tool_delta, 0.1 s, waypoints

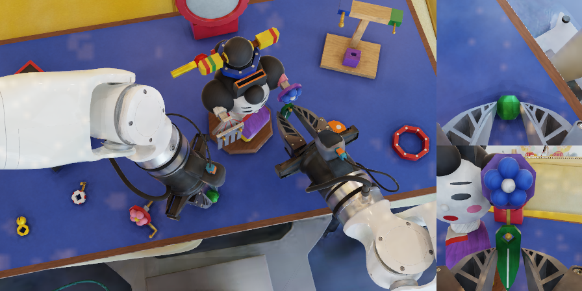R 119 732 317, -46 24 86, 88 0 47, 21. L -14 807 199, 41 90 -15, -34 0 -94, 22. Camera 1036, 0 94 34, 100 0 0

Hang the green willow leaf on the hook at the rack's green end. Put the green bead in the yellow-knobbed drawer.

R501500501500500500479 L500501500500500500478
